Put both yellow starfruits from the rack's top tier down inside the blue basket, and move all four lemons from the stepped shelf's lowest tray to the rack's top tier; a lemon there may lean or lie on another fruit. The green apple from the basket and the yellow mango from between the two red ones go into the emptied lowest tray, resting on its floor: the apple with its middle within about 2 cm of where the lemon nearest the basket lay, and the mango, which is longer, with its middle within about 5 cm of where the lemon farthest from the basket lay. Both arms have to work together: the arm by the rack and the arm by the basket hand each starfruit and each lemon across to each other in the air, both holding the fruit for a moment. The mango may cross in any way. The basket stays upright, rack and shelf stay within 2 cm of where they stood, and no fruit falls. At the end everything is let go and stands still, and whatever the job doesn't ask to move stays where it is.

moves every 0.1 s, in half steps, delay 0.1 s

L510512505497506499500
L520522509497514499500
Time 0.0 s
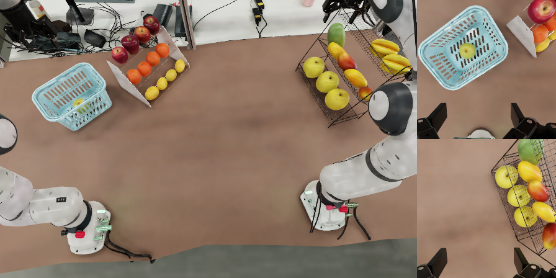C566 R618671436497600498600503494090e624627322 L348674411502600491599499515090e357628303

L537544517493526497500
L553560523492536498500
L553558528493536497500
L559562529493540497500
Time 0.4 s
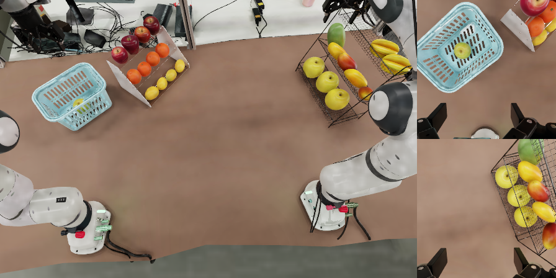C566 R618671436497600498600503494090e624627322 L353680412503599487600498505090e358629305

L559562529494542499500
L552556526496540500500
L555558526494542502500
L558558524494542502500
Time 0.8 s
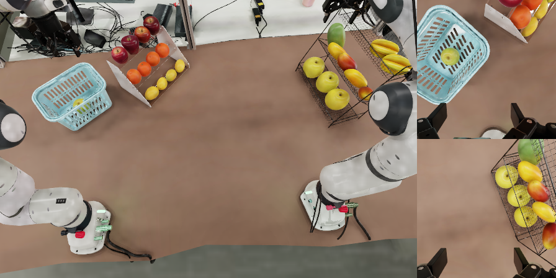C566 R618671436497600498600503494090e624627322 L362689416502598482599495487090e359632310

L554554525494540502500
L558556527494542502500
L561556528497542502500
L559552529497542502500
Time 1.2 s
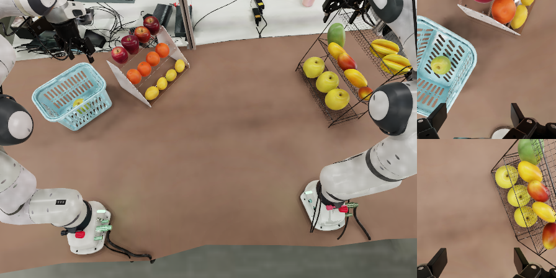C566 R618671436497600498600503494090e624627322 L371698418499598478595494469090e361634315

L563552528497542502500
L563554528495542503500
L562552529497540502500
L565554532497542502500
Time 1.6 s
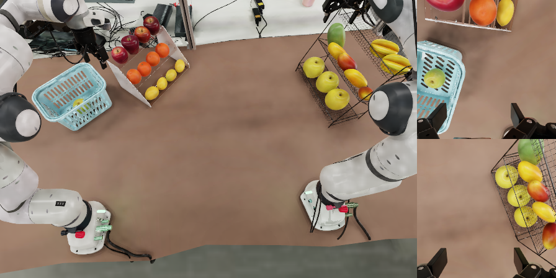C566 R618671436497600498600503494090e624627322 L381707419494597475587493452090e364637320

L567554533497542502500
L565552532498542504500
L567554533498542504500
L569556534498542504500
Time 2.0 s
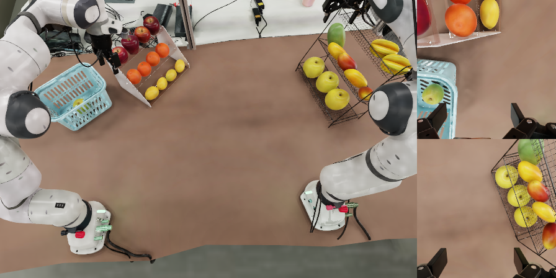C566 R618671436497600498600503494090e624627322 L391717421489596474577492436090e367641325

L567556533498542504500
L568560535498542504500
L566562536498542504500
L564562537499542506500
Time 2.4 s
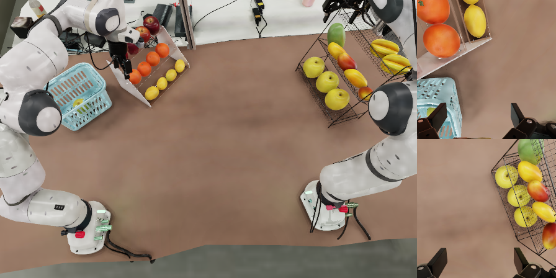C566 R618671436497600498600503494090e624627322 L400726423482595475563491423090e372646330

L564564540499542506500
L563566543499542506500
L560566542499542506500
L558570546502540506500
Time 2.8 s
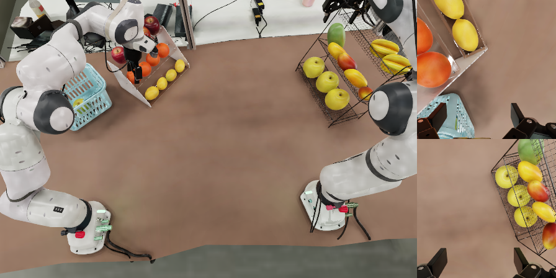C566 R618671436497600498600503494090e624627322 L409736426475594477547492412090e377653335

L556574547502540506500
L554572546502540506500
L550574549502540506500
L545576552503540508500
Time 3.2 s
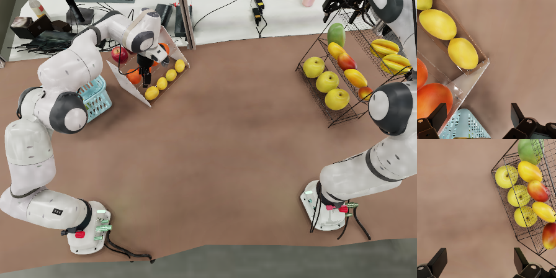C566 R618671436497600498600503494090e624627322 L417748430468593482530493405090e383660339

L541576552503538508500
L532578553503536508500
L525576553504532507500
L516566551504528507500
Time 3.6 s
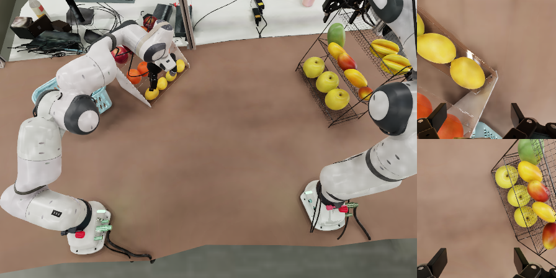C566 R618671436497600498600503494090e624627322 L422761434462592489514494401090e388669343

L510552546504524507500
L503540538505518504500
L501530531505512504500
L497522525504510502500
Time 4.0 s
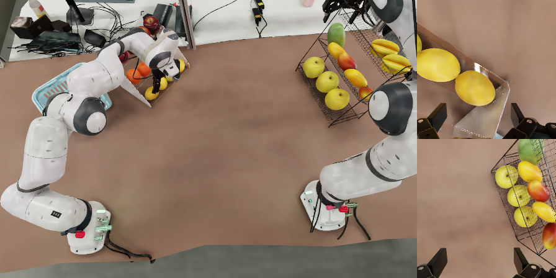C566 R618671436497600498600503494090e624627322 L423770438460591493505495400090e390675345

L495516522502508503500
L496514519502508503500
L496514517502506503500
L496514517504506502500
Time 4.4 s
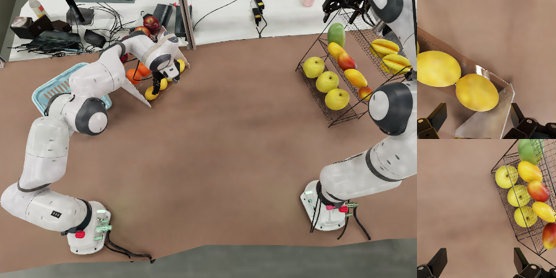C566 R618671436497600498600503494090e624627322 L422774439460591494504495400090e390677346

L496514517504506502500
L495510515504506502500
L496506512502506503500
L498500511502506503500
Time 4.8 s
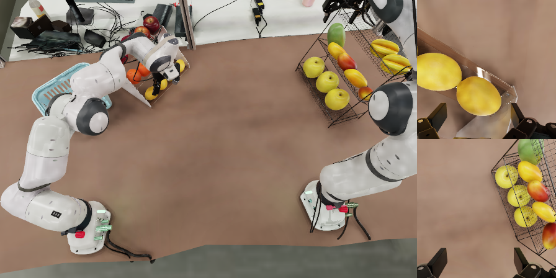C566 R618671436497600498600503494090e624627322 L422776440460591494503495400090e390678346

L498498511502506503500
L498496511502506503500
L498496511502504503500
L499496510
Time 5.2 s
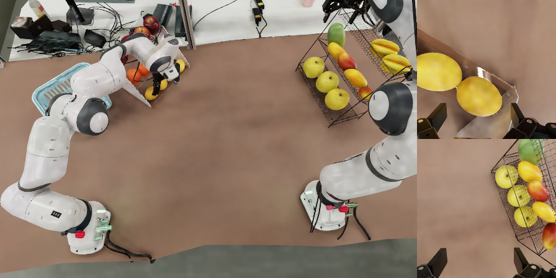C566 R618671436497600498600503494090e624627322 L422776440459591495503495400090e390678346

L503498508
L504498507
L503498505
hold
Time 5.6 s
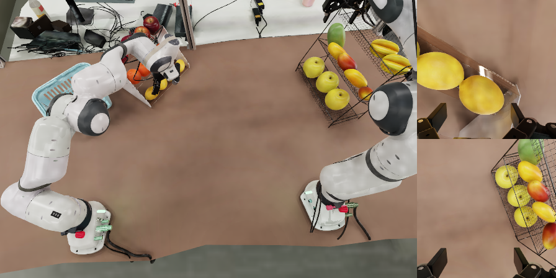C566 R618671436497600498600503494090e624627322 L422776441458591496501496400090e391678346

hold
hold
hold
hold
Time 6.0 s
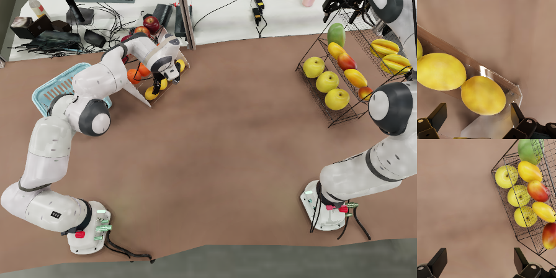C566 R618671436497600498600503494090e624627322 L422776441458591496501497400090e391679346

L500500496
L500498496
L500498496
L500498496
L500498496
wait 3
L498504494
L498510489
L493520485
L488530481
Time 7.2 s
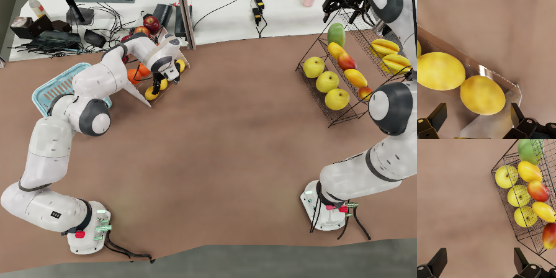C566 R618671436497600498600503494090e624627322 L422776441458591496502496400090e391679346

L485540484
L482542490
L483536496
L482532502505498497500
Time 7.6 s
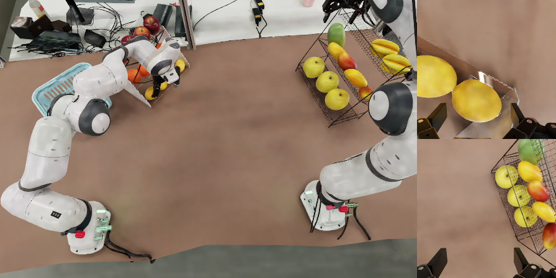C566 R618671436497600498600503494090e624627322 L421780439457590494501494400090e391679346

L485528503505498497500
L486526504505498497500
L488524503506498498500
L486524504506498498500
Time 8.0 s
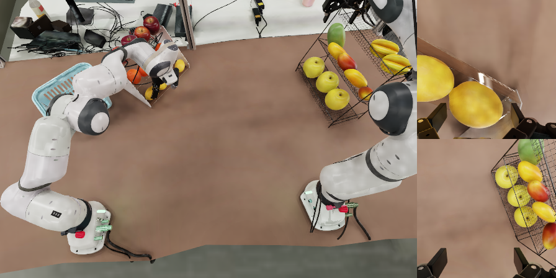C566 R618671436497600498600503494090e624627322 L419783439458590494501494400090e390679347

L486524504506498498500
L486522504506498498500
L489518505506498498500
L491516504505498497500
